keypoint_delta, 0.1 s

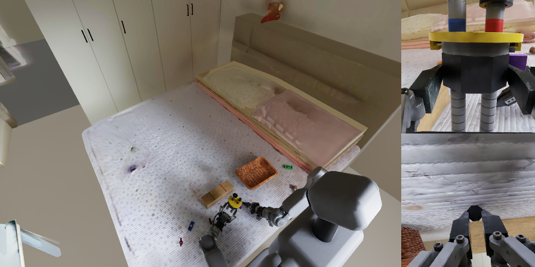R 324 1482 689, -54 59 60, -74 0 -67, 16. L 213 1328 612, 59 -3 80, 80 15 -58, 64. Camera 1495, 0 73 69, 100 0 0

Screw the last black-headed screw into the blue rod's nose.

R500492499489501490513501511 L500500500484497511516503489
